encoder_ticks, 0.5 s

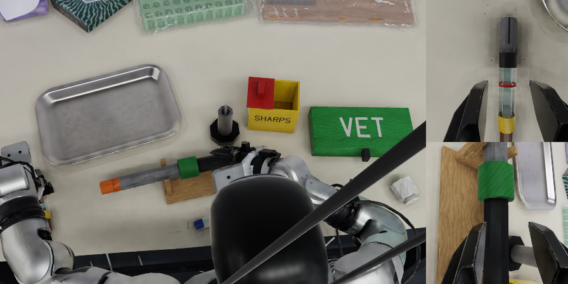R joints -42 -34 43 -28 -20 36 44, 297 25 95, 48 67 -56, 71 8 70, 37. L joints -50 71 -24 41 -59 70 -12, 299 386 38, 37 10 -93, 25 -97 0, 36. Camera -104 74 908, 48 -5 -87, -11 -99 0
1570,1659,2540,1729,1821,2459,2544,37,1476,2855,1778,2514,1378,2845,1914,36

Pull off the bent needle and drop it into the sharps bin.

1570,1659,2540,1729,1821,2459,2544,38,1440,2797,1718,2616,1451,2764,1848,36
